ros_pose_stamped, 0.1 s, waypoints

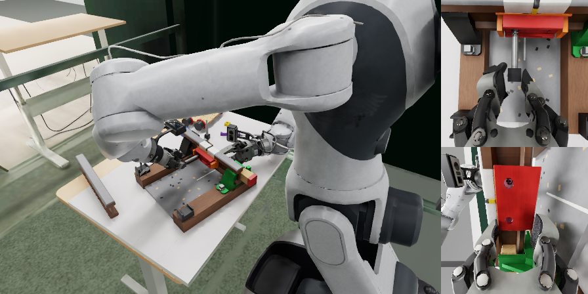R 299 24 81, 52 85 -3, 2 -4 -100, 53. L 389 136 98, -16 -69 -70, -97 23 0, 21. Camera -114 660 698, 44 -67 -60, -83 -55 0
right_pose: {position: {x: 0.2985, y: 0.0242, z: 0.0814}, orientation: {x: -0.694, y: 0.181, z: -0.199, w: 0.668}}
right_gripper: {position: 0.0530}
left_pose: {position: {x: 0.3888, y: 0.1362, z: 0.0979}, orientation: {x: 0.573, y: -0.723, z: 0.241, w: 0.301}}
left_gripper: {position: 0.0206}

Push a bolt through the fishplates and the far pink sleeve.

right_pose: {position: {x: 0.2991, y: 0.0257, z: 0.0825}, orientation: {x: -0.694, y: 0.180, z: -0.194, w: 0.670}}
right_gripper: {position: 0.0125}
left_pose: {position: {x: 0.3880, y: 0.1321, z: 0.0993}, orientation: {x: 0.572, y: -0.722, z: 0.241, w: 0.305}}
left_gripper: {position: 0.0000}
